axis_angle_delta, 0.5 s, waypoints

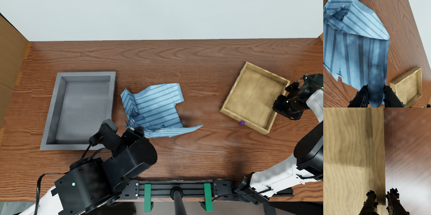R 326 -458 46, 16 -10 -98, -52 -86 0, 8. L 182 119 276, 71 -14 -69, 56 -50 67, 12. Camera 64 35 799, 35 3 -94, 1 -100 -3

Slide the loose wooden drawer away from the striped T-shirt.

right position: 0.1 -0.9 -0.3; rotation: -0.31 -0.27 -0.91 1.0; gripper: 0.0
left position: -0.9 0.7 -2.2; rotation: 0.46 0.38 0.80 1.3; gripper: 0.0
